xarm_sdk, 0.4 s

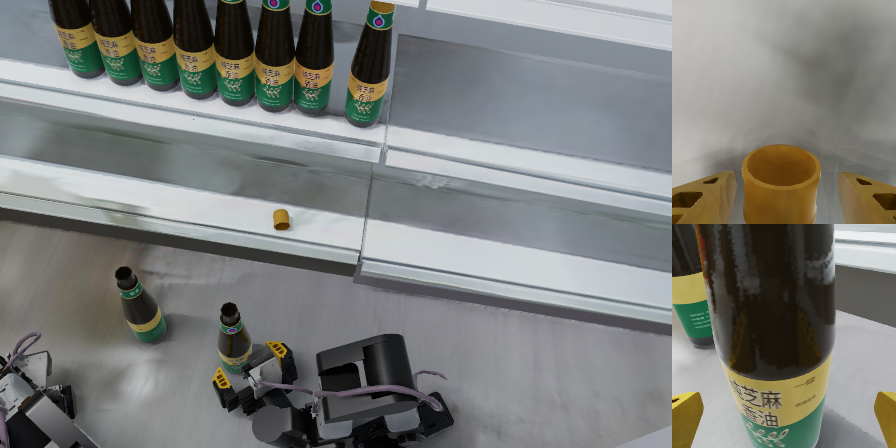R 218 3 81, 97 16 -18, 16 -99 -3, 93. L 284 365 18, 18 0 -98, -10 -99 -2, 53. Camera -130 81 1108, 46 -30 -84, -41 -91 10
right.set_servo_cartesian([217.7, 3.1, 81.1, -170.5, -79.3, -0.2])
right.set_gripper_position(841)
left.set_servo_cartesian([283.8, 365.5, 17.5, -178.7, -10.0, -6.1])
left.set_gripper_position(482)

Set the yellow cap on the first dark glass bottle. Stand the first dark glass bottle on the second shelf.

right.set_servo_cartesian([241.0, 14.3, 77.4, -185.1, -79.0, 17.1])
right.set_gripper_position(850)
left.set_servo_cartesian([286.3, 362.3, 27.0, -180.6, -23.1, -7.4])
left.set_gripper_position(486)
